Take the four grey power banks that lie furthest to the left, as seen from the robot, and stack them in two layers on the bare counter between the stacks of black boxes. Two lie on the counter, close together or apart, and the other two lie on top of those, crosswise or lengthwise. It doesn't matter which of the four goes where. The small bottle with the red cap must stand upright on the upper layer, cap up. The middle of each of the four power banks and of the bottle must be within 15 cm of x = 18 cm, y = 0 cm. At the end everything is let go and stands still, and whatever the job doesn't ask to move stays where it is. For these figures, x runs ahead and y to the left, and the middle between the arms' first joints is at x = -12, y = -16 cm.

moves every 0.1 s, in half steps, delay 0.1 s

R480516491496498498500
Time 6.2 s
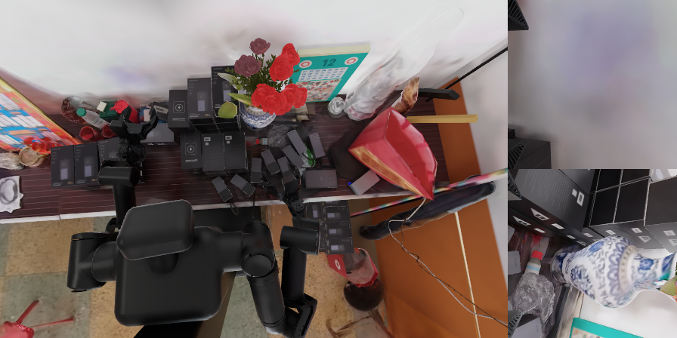C581 R519737292471556577593500535103e522697159 L376739361507526596600500493103e372733215

R461532480492496496500
R428552466488492495468e535446484
R408566457484490495468e557440491
R395580442478486495473
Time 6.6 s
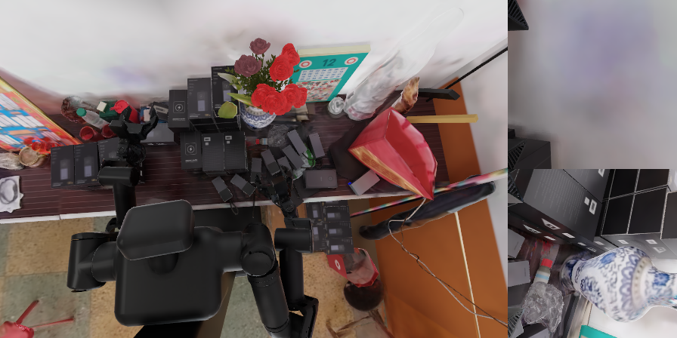C581 R511744288472562574593497537092e525692158 L376739361507526596600500493103e372733215

R393580442478486495487
R393576444478488495500
R391574446478488495500e547542551
R391568450478488495500e535564560
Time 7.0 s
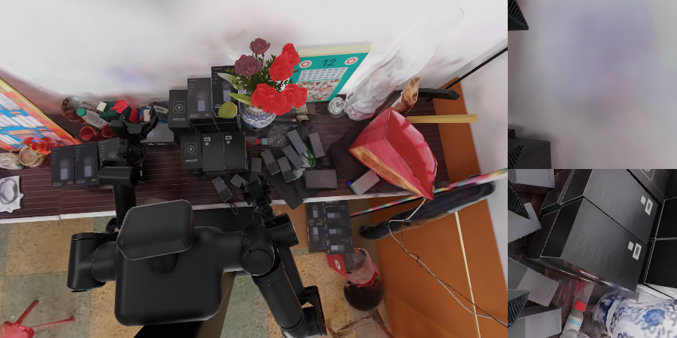C581 R492761277472574561590497544072e534691162 L376739361507526596600500493103e372733215

R393568452480488493500
R398562458484488495500
R402558458484488497500
R429542472488492497500
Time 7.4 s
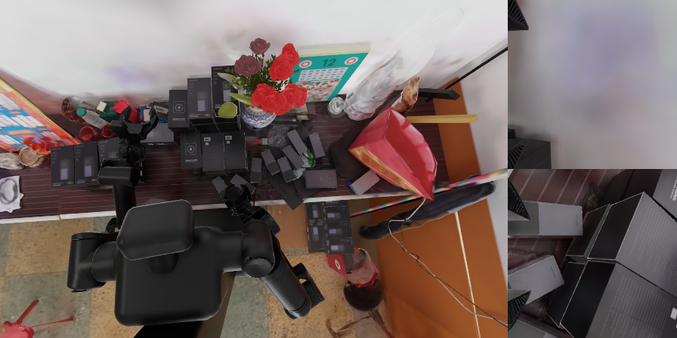C581 R473775267473584548586499550072e536704172 L376739361507526596600500493103e372733215

R447526485494496500500
R472514492
R482510493498498500500
R494506498
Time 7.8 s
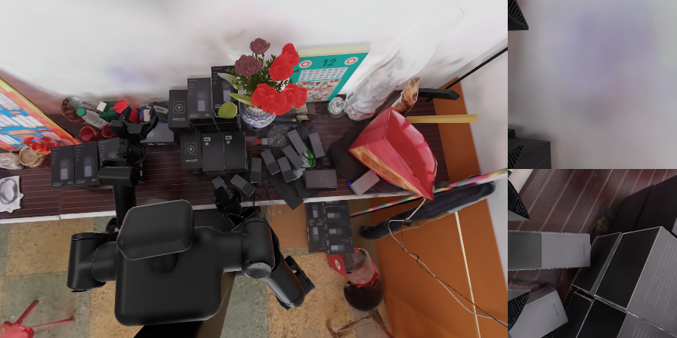C581 R464780263473586543585500553072e531711176 L376739361507526596600500493103e372733215

hold
hold
hold
R492520508
R485540515500502500500
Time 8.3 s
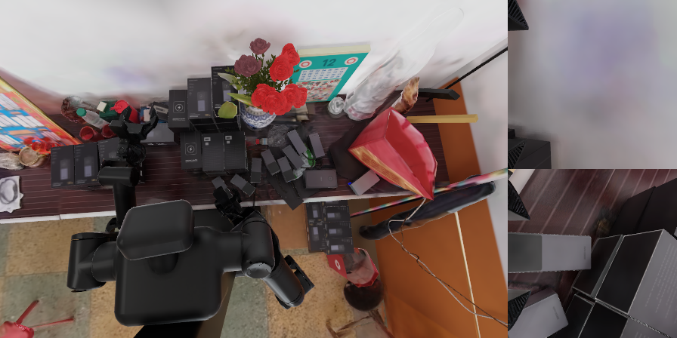C581 R463782263473586543585500553072e530712177 L376739361507526596600500493103e372733215

R481554525
R478560529
R483548525
R487532519
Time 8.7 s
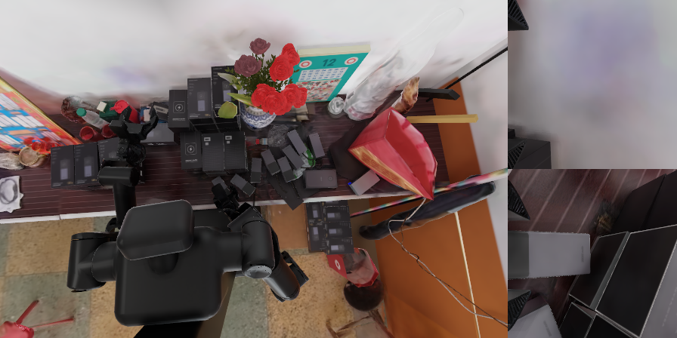C581 R460792267474586543585500552072e527716180 L376739361507526596600500493103e372733215

R491518514
R494512508
R496506504500500500460
R498500502500500500460
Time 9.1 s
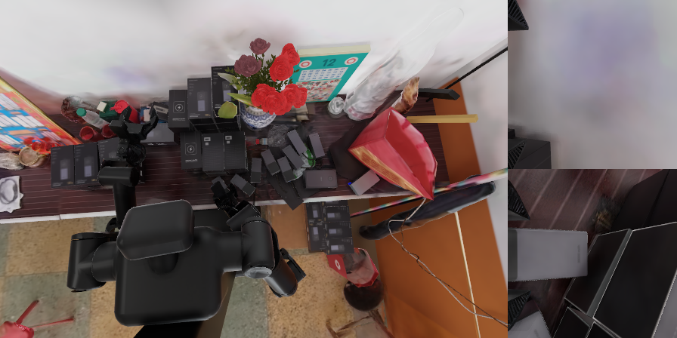C581 R458796269474586543585500552068e526719183 L376739361507526596600500493103e372733215

R500498502500500500466
R500500500500500500481
R500500500500500500481
R500500500500500500481
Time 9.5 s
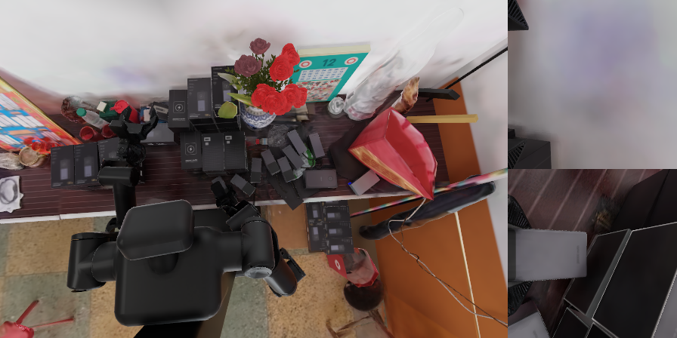C581 R458796269474586543585500552049e526719183 L376739361507526596600500493103e372733215

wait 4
R503476486
R508452472498498500490
R499450476496490500490
R497460486496482496490
R470468500498474498490
